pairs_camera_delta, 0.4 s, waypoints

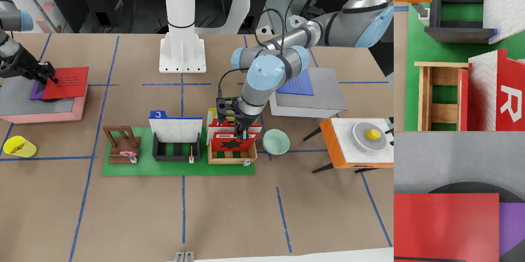R -654 -221 814, 9 41 91, -99 15 3, 48. L 150 11 690, -4 49 87, -2 -87 49, 6. Camera 801, 4 -42 -91

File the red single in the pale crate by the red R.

R: position x=+1 y=+0 z=-1 rotation rx=-0.2 ry=-0.2 rz=+0.0 grip=+1 | L: position x=+1 y=+0 z=+3 rotation rx=+0.3 ry=+0.2 rz=+0.0 grip=-6
